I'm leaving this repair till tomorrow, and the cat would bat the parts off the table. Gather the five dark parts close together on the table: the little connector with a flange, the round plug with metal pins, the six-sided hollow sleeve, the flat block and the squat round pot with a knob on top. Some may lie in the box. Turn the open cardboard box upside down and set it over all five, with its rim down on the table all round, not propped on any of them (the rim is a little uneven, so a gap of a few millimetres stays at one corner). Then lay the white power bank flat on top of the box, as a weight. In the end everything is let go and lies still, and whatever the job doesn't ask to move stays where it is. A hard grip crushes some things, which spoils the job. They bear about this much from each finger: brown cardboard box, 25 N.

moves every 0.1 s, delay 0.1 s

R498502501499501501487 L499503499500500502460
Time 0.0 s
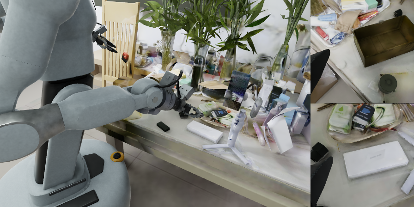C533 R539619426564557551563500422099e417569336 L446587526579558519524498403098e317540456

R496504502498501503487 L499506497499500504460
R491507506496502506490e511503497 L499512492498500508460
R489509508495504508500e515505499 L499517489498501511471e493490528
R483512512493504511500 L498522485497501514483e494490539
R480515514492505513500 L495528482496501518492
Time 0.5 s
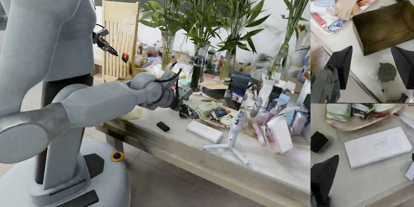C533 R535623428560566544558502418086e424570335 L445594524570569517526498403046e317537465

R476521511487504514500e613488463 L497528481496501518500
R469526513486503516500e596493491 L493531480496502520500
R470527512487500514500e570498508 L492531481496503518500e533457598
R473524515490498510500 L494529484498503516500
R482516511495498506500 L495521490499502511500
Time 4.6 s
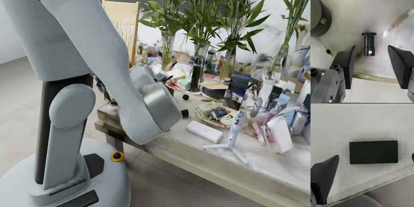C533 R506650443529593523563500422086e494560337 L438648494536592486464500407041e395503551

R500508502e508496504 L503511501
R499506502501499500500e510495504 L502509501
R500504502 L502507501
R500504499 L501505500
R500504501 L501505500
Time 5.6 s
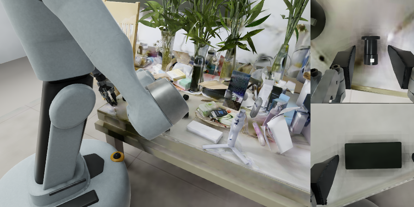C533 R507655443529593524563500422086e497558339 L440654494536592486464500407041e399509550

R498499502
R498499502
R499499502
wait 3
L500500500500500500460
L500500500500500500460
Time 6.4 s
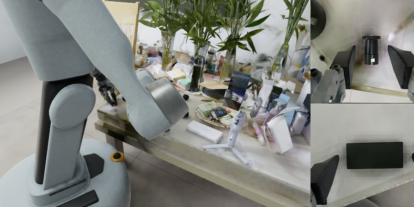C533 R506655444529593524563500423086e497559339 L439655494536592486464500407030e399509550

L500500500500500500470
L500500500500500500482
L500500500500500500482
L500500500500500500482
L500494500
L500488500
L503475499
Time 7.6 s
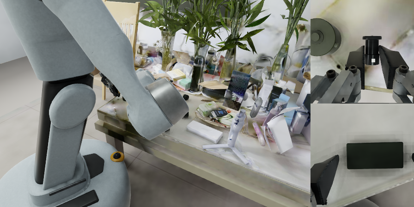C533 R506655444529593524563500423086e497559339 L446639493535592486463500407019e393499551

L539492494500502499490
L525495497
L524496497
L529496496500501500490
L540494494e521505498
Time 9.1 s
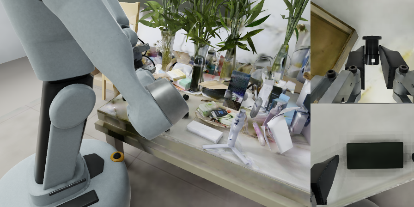C533 R506655444529593524563500423086e497559339 L493631485536592483457500410019e422502547

L530497495500501500490
L540494494
L526496499
L526496499501501500490
L531496496
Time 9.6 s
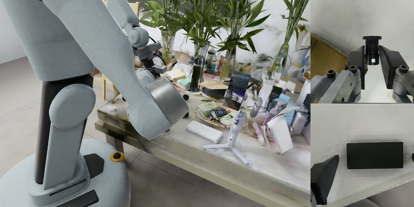C533 R506655444529593524563500423086e497559339 L505631483534592483456499410019e431502543

L542493495500502498490
L528495500
L527498500e521494488
L532498496501501500490e527494483
L539496497
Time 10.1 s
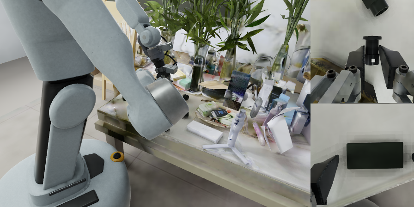C533 R506655444529593524563500423086e497559339 L521629479534592481453499412019e441503537

L533509501501501500490
L529521499
L517519500
L509522502501501499490
L505528502
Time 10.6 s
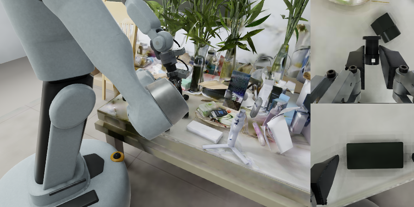C533 R506655444529593524563500423086e497559339 L532635478534592481452500412019e450507530

L499533500
L500523502
L502517502
L502516501
L500515500
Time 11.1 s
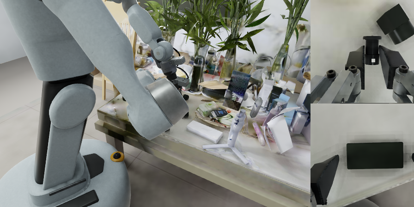C533 R506655444529593524563500423086e497559339 L533646479535592482452501412019e452514527

L500512501
L501509501e497512499
L500508500e496512500
L500507499
L501506500
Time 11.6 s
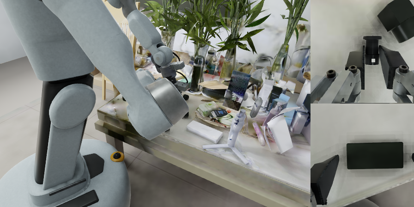C533 R506655444529593524563500423086e497559339 L533652479534592482452501413019e452519525

L501506500
L501506499
L501503499
hold
hold
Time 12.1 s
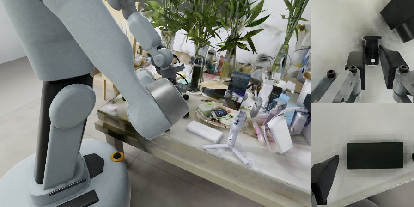C533 R506655444529593524563500423086e497559339 L533654479534592482452501412019e452521525

hold
R500500500500500500460 L500500499500501500514
R500500500500500500460 L500500499500501500509
R500500500500500500460 L500500500500500500507
R500500500500500500460
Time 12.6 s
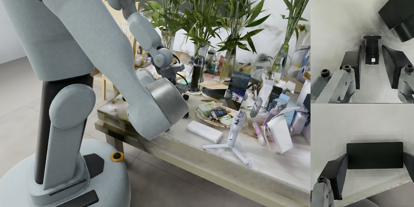C533 R506655444529593524563500423065e497559339 L533654479534592481451500413027e452521525

R500500500500500500460
R500500500500500500460
L501494500
L501488500
L500476501500499500500
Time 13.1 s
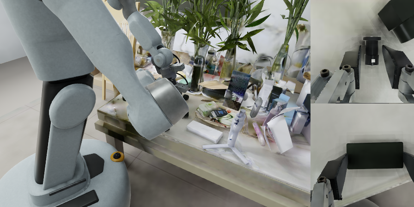C533 R506655444529593524563500423065e497559339 L533653479534592481451501413027e452520525

L499467500500498500500
L500472497
L495473497499496500500e489488512
Re506496502 L489470501499492501500
Re506496502 L491471501499493500500
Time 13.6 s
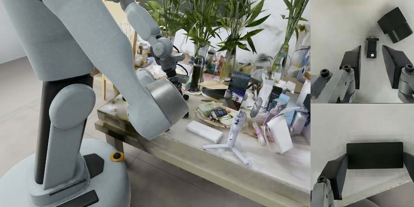C533 R506655444529593524563500423065e497558339 L532640480535592484457501410027e449513530

R501497499 L483478501499493499500
R500494498 L470486506500491500500
R501493499 L471491505499492501500e484488513
R503492504 L473493502499493500500e485490511
R506490508500499500490 L469497509500493500500
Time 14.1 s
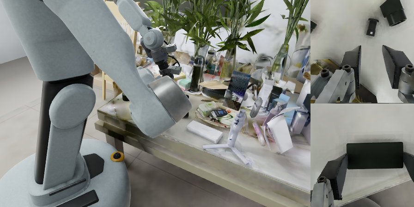C533 R506653444529593524564500423065e498557340 L522631484538592489471501404027e439508538

R507488512 L461502511499492501500
R504492509 L473502504499495501500
R506494514500499500490 L473501503499495501500
R509494520500498500490e514496519 L469500508500492500500
R514492526501498499490e517494523 L462502511500491501500
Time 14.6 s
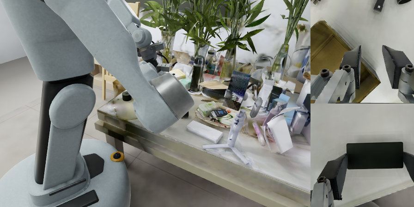C533 R509649451528593525566501424065e501557344 L507630491540592496486502401027e427507544

R510495516 L472502502499495501500
R507503514499498500490 L474501504499495500500
R507508517 L469500509499493500500
R511508522500498500490 L461502511499491501500
R508506513e512493516 L474501504499495501500e475507505
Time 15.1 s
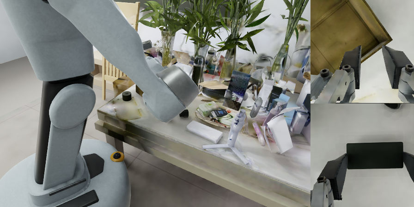C533 R513649460527593526568501427065e505557352 L494630496540592500498501400027e416507548

R507507507e512491512 L475501504499495501500e473508505
R505510506 L471500509500492500500
R504512507500499500490 L463501510500491500500
R503508504 L474501503499495500500
R503505500 L474501504499495501500
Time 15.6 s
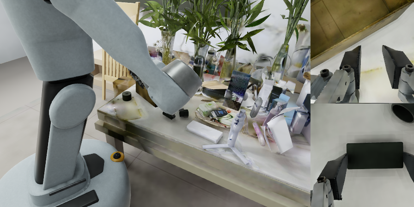C533 R515653464527593527569501428065e507556358 L480631501539592505510501401027e401508550

R501504500e507494506 L471499509500492500500
R501505500e508493506 L462501511500491501500e460502500
R502504499 L474501504499495501500e471503499
R501502499 L476504505499494500500
L476504508500493499500
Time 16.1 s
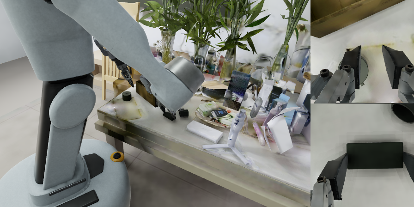C533 R515655464527593527569501428065e509554359 L467631505538592509522501403027e388509550

L470507508499493501500
Re506494505 L481505504499496501500
Re507493505 L487507503
L489510502500498500500
L488511503
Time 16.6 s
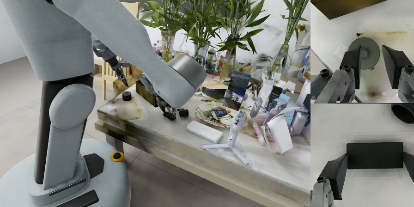C533 R515655464527592527569501428065e510553360 L457634509538592512531500405027e380508550

L490510503500498501500
L493508503
L495505501
L497505500
L498507500
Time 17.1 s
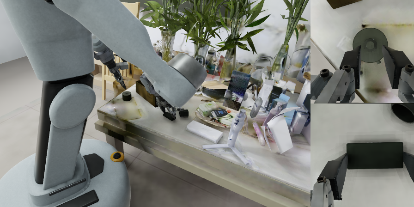C533 R515655464527593527569501428065e511553360 L454637510537592513532500405027e380510549

Re504496504 L498508500e500507499
Re505495504 L498508500e499507499
L499504500
L499502500
hold
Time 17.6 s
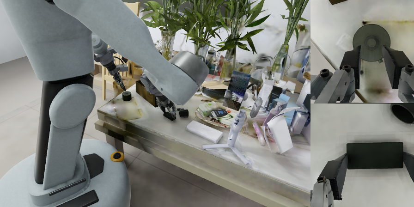C533 R515655464527593527569501428065e512552361 L454640510537592513533500405027e380511549

hold
hold
hold
hold
R500500500500500500514 L500500500500499500540
R500500500500500500509 L500500500500499500540
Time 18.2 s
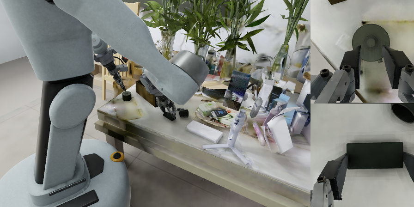C533 R515655464527593527569501428065e512551361 L454640510537592513533500405037e380511549

R500500500500500500507 L500500500500500500536
L500500500500500500517
L500500500500500500507
hold
hold
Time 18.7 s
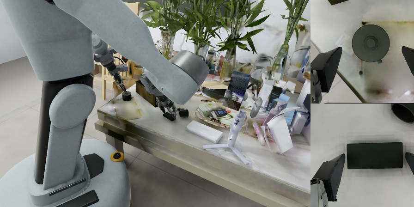C533 R515655464527593527569501428073e512551361 L454640510537592513533500406073e380512549

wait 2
R500496500
R501491500
R505484495
R511479489500499499500
R517478481 L501504501
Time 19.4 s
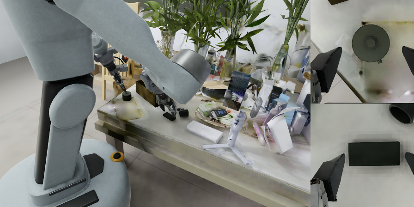C533 R516651463526593527570501428073e513549359 L454640510537592513533500406074e380512549

R520479477500498500500 L502509501
R517485481 L501509501
R519488480500498499500 L502513501
R519490477 L503519501
R524491472500498499500 L503521502
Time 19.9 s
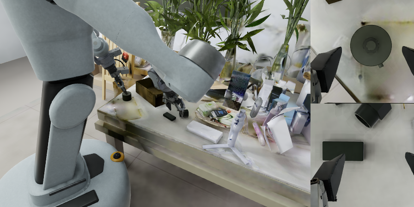C533 R524643453526593528572501431073e516541348 L455644510537592513533500405074e383514549

R523491472e505475475 L502516503
R521491473500498499500e505475477 L502510502
R520492475 L502507501
R512495483500498499500 L501505501e498506498
R510496486 L500503501e497504499
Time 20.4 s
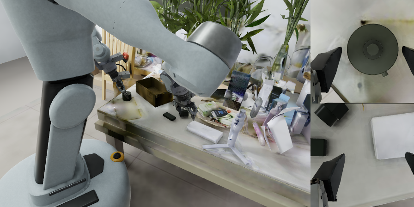C533 R535639441526592529574500433073e518531337 L456651510537592513533500405074e388518549

R509496487 L499501500
R510496487e504485494
R508497490500499500500e505485497
R506497492
R506498492
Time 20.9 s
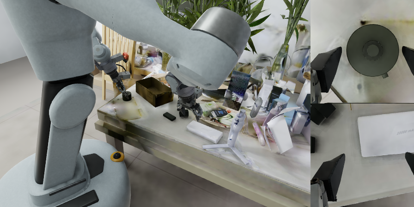C533 R538638437525592530575501434073e519526334 L456651510537592513533500406074e387518549

R504499494
R504499495
R504499494e504490500
R505498493499499499500e505488500
R505499493
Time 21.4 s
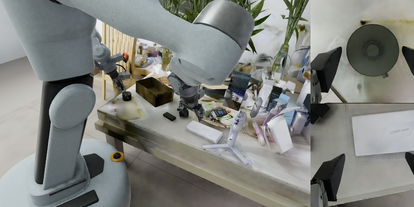C533 R540637434525592530576501434073e519523333 L456651510537592513533500406074e387518549

R502500496
R501500497
R501500498
R501500498
hold
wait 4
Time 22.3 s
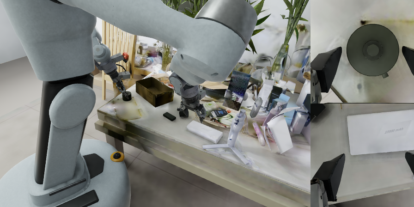C533 R541637433526592530576500435073e520522332 L456651510537592513533500406074e387518549

hold
L500500500500499500460
L500500500500499500460
L500500500500500500460
L501500500500500500460
L501500500500500500460
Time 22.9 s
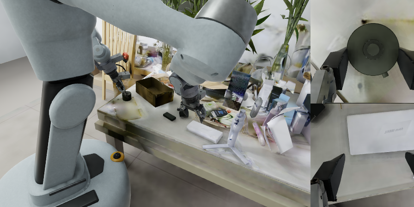C533 R541637433526592530576500435073e520522332 L456651511537592513533501406054e387518549

L501500500500500500460
L501495500
L502490500
L509484493500501499490
L515482486
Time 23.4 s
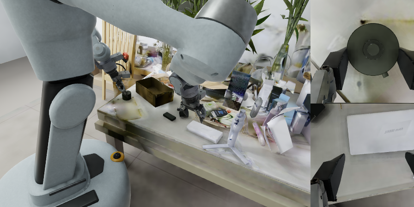C533 R541637433526592530576500435073e520522332 L457648510536592514533501406054e388518549

L522485477500503499490
L526490473500504500490
L525493475499504500490e518514497
L525496476500504499490e517516495
L524499475500503500490
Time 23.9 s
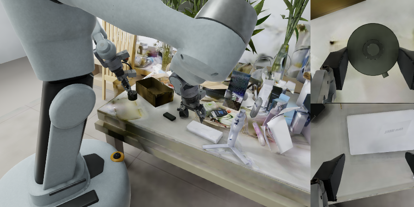C533 R541637433526592530576500435073e520522332 L468643498538592511528501404054e396522548

L525500472500504500490
L517499485
L516501484500502500490
L520501480500503500490
L528499473500504499490e522519489
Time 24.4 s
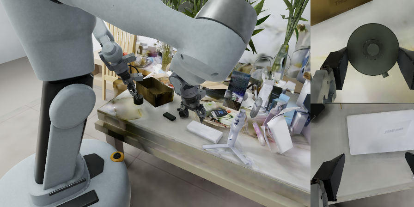C533 R541637433526592530576500435073e520522332 L478643486538592508522500402054e407528545

L516500485e510515492
L516501484500502500490
L521501480500503501490
L528499473500503500490
L518499486e513512490
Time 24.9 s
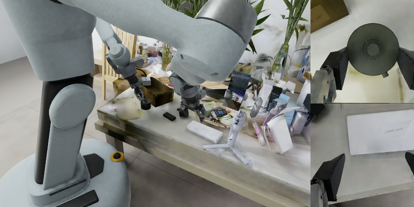C533 R541637433526592530576500435073e520522332 L487643476538592506517500401054e417534540

L517500485500502499490e510512490
L520502480500503500490
L527500473500504500490
L518500485
L516503489501501500490e510511488
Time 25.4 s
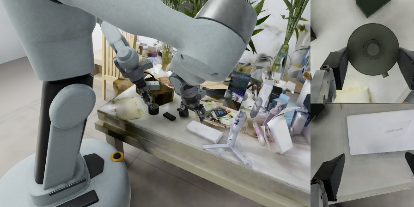C533 R541637433526592530576500435073e520522332 L498643464539592504511499401054e427540532

L517506487501502500490e510513486
L518505482
L514505489500501500490
L510507493
L507508495500501500490
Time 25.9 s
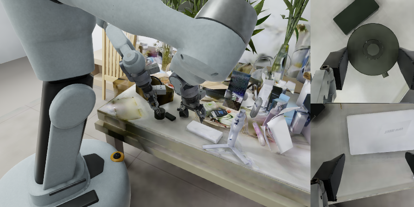C533 R541637433526592530576500435073e520522332 L505645458539592504509500400054e432544527

L505508496
L504507497
L503506497
L502505498
L501506500
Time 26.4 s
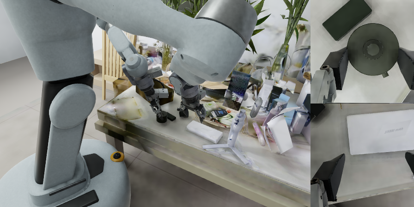C533 R541637433526592530576500435073e520522332 L507649455539592503508500400054e435546524

L500507500
L500507500
L500504501
L500501501
hold
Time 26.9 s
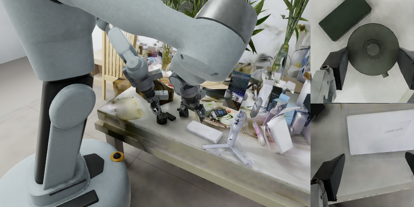C533 R541637433526592530576500435073e520522332 L507651455539592503508500400054e435547524

hold
L500501501501501500514
L500501501501501500509
L500500500500500500507
hold
